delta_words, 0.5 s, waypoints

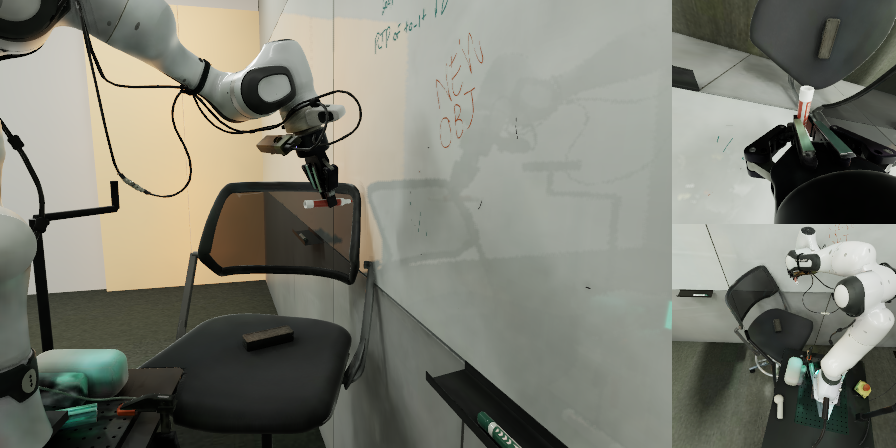R -16 113 994, 28 94 20, -49 -4 87, 18. Camera 505, 0 17 99, 100 0 0

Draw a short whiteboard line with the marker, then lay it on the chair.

R right 42 up 131 near 11 cw 8 tipright 1 close 18
